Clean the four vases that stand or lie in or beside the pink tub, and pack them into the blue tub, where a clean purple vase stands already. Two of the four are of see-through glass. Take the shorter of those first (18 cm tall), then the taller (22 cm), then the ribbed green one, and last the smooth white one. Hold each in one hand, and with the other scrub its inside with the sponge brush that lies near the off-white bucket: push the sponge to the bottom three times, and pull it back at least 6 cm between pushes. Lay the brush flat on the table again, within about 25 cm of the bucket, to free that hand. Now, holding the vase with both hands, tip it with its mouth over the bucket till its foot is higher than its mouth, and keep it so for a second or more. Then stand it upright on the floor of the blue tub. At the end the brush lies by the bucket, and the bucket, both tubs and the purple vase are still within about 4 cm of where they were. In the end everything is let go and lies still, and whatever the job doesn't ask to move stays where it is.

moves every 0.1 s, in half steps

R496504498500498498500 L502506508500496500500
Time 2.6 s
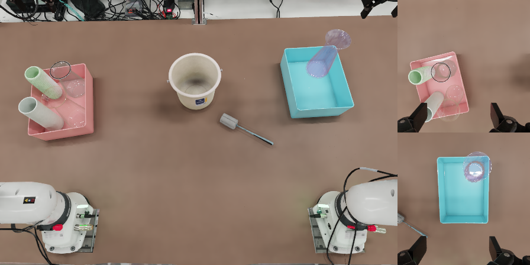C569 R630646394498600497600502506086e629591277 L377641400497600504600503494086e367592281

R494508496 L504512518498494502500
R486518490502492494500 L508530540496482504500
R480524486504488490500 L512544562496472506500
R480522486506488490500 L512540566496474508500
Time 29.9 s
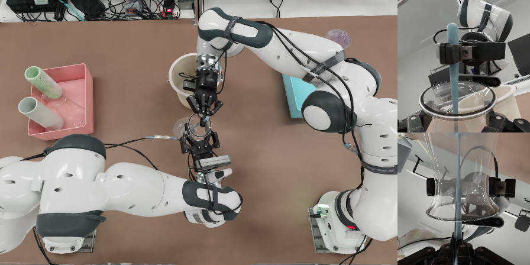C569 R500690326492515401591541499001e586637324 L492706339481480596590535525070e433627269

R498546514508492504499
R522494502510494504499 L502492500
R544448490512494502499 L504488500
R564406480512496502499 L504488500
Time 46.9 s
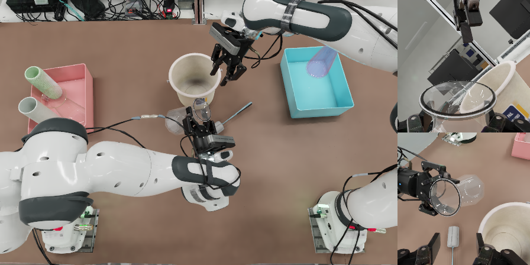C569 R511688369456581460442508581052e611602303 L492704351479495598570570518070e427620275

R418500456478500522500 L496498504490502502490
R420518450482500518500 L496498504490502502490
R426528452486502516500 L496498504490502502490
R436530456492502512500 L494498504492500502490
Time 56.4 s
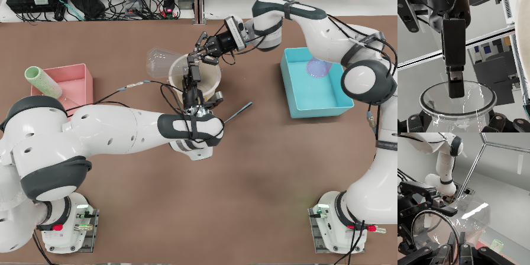C569 R487687394414491450459455579007e616647341 L485687391485479597469594515070e421616286

R486506502498498508493 L492508504490504502490
R486506502498498506493 L492508504490504502490
R486506502498498506493 L492508504490504502490
R486506502498498506493 L492508504490504502490
R486506502498498506493 L492508504490504502490
R486506502498498506493 L492508504490504502490
R488506502498498506493 L492508502490502502490
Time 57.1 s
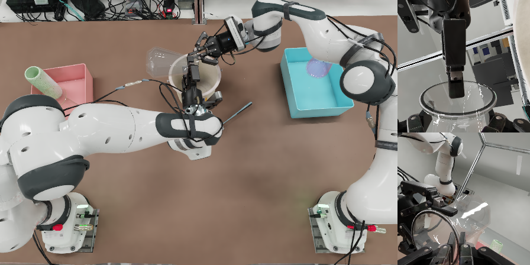C569 R487687394414490451460455580007e616648341 L485687392486481597469594514070e420616286

R490504500500496506493 L494506500494502502490
R492502498 L496504498
R496500498
hold
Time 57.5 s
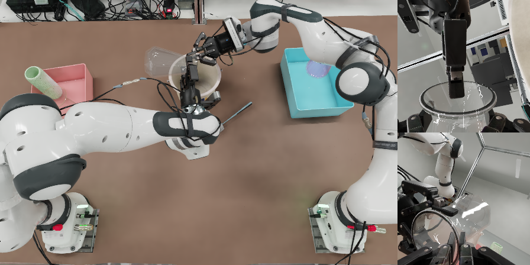C569 R486688394414487450460455580007e614651342 L483688392487482598467593512070e419614286

L504500498
L504500498
L504502498
L504504498
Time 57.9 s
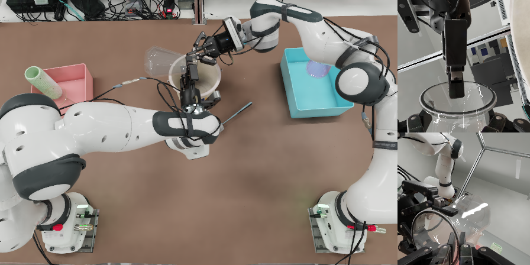C569 R486687394414487450460454580007e614651342 L483687392487482598467593512070e418614286

R500502496 L504504496
R500504496 L504506496
R500504496 L504506496
R500504496 L504506498
R500502494502500496493 L504504496498502496490
R500502494502500494493 L504504494498500494490
R498498488504500486493 L502502490500500486490
R498496484506500480493 L502498484504500478490
R496490476510500468493 L500494478506500468490
R494486470512500458493 L498490472510500460490
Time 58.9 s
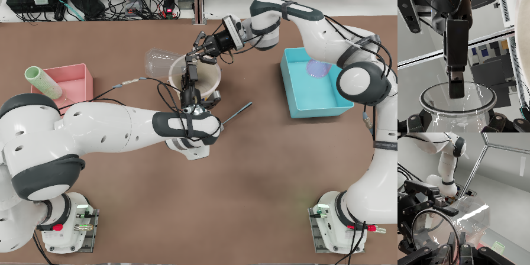C569 R486687394415490448458454578007e614650341 L483687392487482597472595514070e418614286

R492484464512502448493 L498488464512498452490
R494486458514504442493 L498488460512498448490
R496488456514504440493 L500490456512498446490
R498488456516506438493 L504492456512498446490
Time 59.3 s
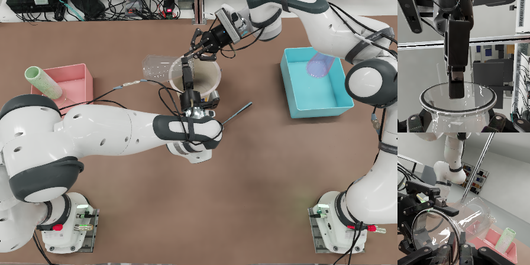C569 R484683390416511447448458574007e613638337 L482684388483479596493598520070e418614286

R502490456516506438493 L506492456512498446490
R504490458516506440493 L508492458510498446490
R508492460516506440493 L512494460510498446490
R510492462516508442493 L514494462510496448490
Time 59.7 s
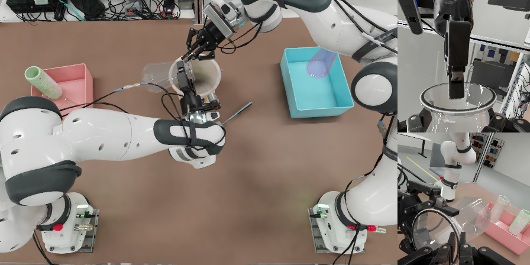C569 R483679384424539448436470571007e609625328 L481681382478477595521594528070e418613284

R512492464516508442493 L516492464510496448490
R512490466518508444493 L516492466510496448490
R514490468518508444493 L518492468512494448490
R514488470518506444493 L516490470512494448490
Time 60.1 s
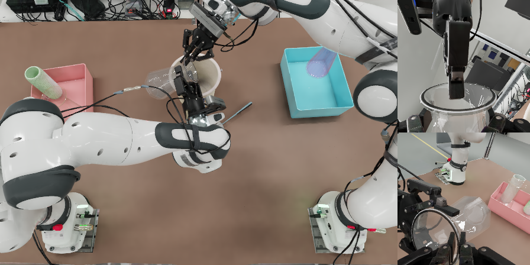C569 R483677379437561453430481569007e605619321 L482679377473478594545583533070e419613282

R514486470516506446493 L516488470512494450490
R514486472516506448493 L516488472512492452490
R514488476514506454493 L516490476510492458490
R514490480512506460493 L514490480508492462490
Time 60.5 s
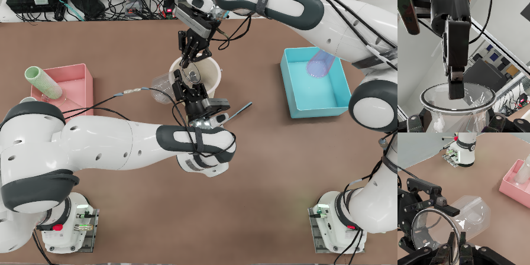C569 R483674374453578458427492568008e600616316 L483676372468479592562569537070e419613281

R512494488510506468493 L514494486506492470490
R512498492508506474493 L512498490504492476490
R510502496504506482493 L510502496502492484516
R508506500502504488493 L508504498500492490516
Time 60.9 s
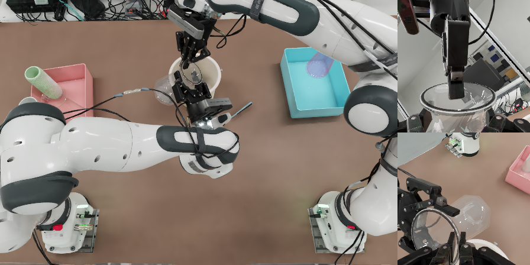C569 R484672372461584461427498568007e597617315 L484674371466480592569561538072e419613281

R508508502500504492493 L506508500500492494516
R508508504500506494494 L504508500500492494512
R512504514502508496494 L500516498500492496500
R516498522502510496494 L498518498500492498500
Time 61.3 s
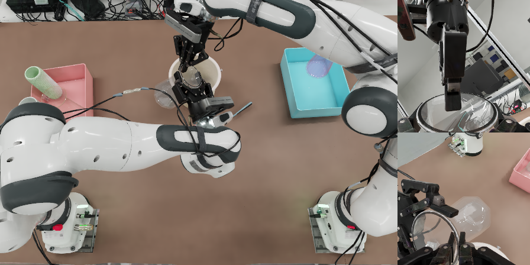C569 R483673370463584460426499567006e596617314 L485673371466481592570560538086e420613281

R516498522502510496494 L496518498500492498500
R516498522502510496494 L496518498500492498500
R516498522502510496494 L496518498500492498500
R516498522502510496494 L496518498500492498500
R516498520502508496494 L496518498500492498500
R512496526502508496494 L502520484500492498500
R508494528 L506522468500492498500
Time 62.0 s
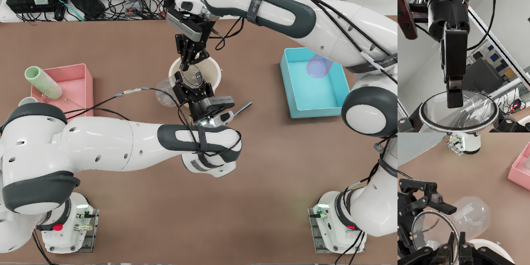C569 R484674372463585462428500569006e596617315 L485674371465482592570560539086e420614280

R502490534 L510524438500490498500
R494486538502502498494 L514524412500488496500
R492488534 L512522416498490496500
R510484546508504494494 L488520426496482492500
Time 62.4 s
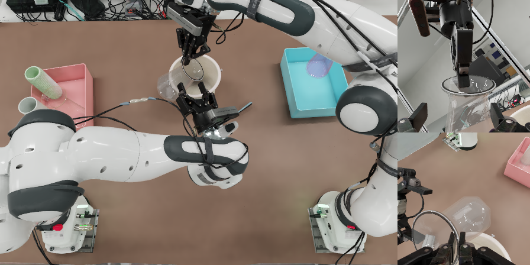C569 R485672377464586464428499570006e594620316 L488676361462483591569560540086e423616278

R532482556514506490494 L458518442494472486500
R544478556518506488494 L444514456494468482500
R562476550518506486494 L438512466494466480500
R576476540516506484494 L436512470496464480500
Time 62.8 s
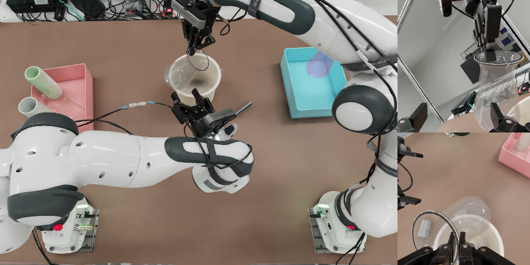C569 R490671387467591473430496571006e594621317 L481677354449489585567556548086e424616276

R584476532516506482494 L436514472496466480500
R596478522514506482494 L430514474500464480500
R604482516512506482494 L424518478500462480500
R610486508508504482494 L422518480502464480500
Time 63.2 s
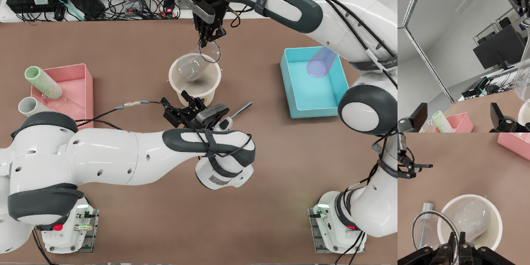C569 R499670392473594481432495573006e596618316 L473677351436494577564552557086e424616277

R616492504506504484494 L416518486504462480500
R620496502506502484494 L410518488506462482500
R616498498506500486494 L408516488506464482500
R618500496504500486494 L404518492508464484500
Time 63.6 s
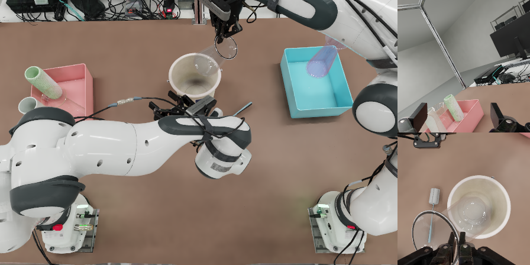C569 R515669396480597484434498575006e602612312 L460680350422499563556545570086e423616280

R618500492504498486494 L400516494510464484500
R614502492504498486494 L398514494510464484500
R616504490502498486494 L394514498512464484500
R618504488502498486494 L388514500512466486500
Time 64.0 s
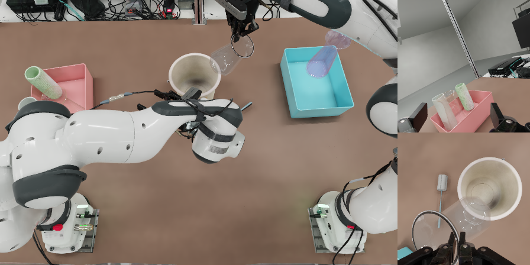C569 R527670398485598486435501576006e606608309 L449683350413502550547539579086e422616283

R616504486500498486494 L388514500512466486500
R618504482500498486494 L384518500512468488500
R616506480498498486494 L384522502514468488500
R616506478498498486494 L386524504514468488500
